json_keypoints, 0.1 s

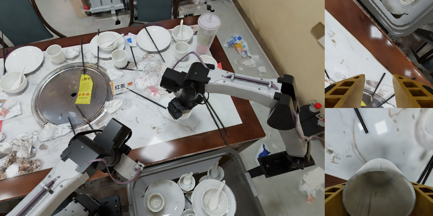R 285 -29 102, 11 2 -99, 40 -92 2, 73. L 140 241 132, 15 -14 -98, -69 69 -20, 38. Camera -37 137 811, 43 -11 -90, -24 -97 0
{"right": {"points": [272.4, -32.2, 221.0, 266.8, 13.4, 100.7, 303.8, -72.1, 102.7]}, "left": {"points": [122.9, 257.0, 249.1, 120.2, 260.7, 125.7, 160.6, 220.4, 137.4]}}

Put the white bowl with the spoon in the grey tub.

{"right": {"points": [193.4, -16.9, 252.4, 188.5, 14.1, 133.7, 222.7, -24.6, 133.4]}, "left": {"points": [167.3, 306.6, 270.9, 165.8, 308.5, 147.2, 219.0, 284.9, 160.6]}}
